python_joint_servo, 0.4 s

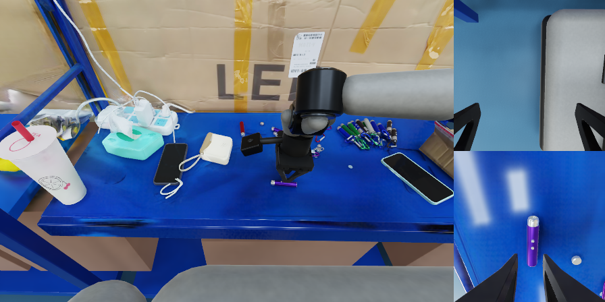R joints -69 42 -75 -125 20 77 -47, 394 -72 45, 0 0 -100, 99 -11 0, 23. L joints 58 60 -6 -107 40 11 13, 73 287 -375, 28 -1 -96, 0 -100 1, 89. Torso joints 512. Base. Camera 65 59 459, 70 2 -71, 1 -100 -1
right.servo_j([-1.196, 0.727, -1.303, -2.174, 0.353, 1.348, -0.814])
right.gripper.move(0.023)
left.servo_j([1.019, 1.041, -0.105, -1.870, 0.698, 0.191, 0.225])
left.gripper.move(0.089)
torso.move(0.512)
base.move(0.000, 0.000, 0.000)

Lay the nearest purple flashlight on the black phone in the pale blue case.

right.servo_j([-1.207, 0.714, -1.339, -2.137, 0.405, 1.325, -0.752])
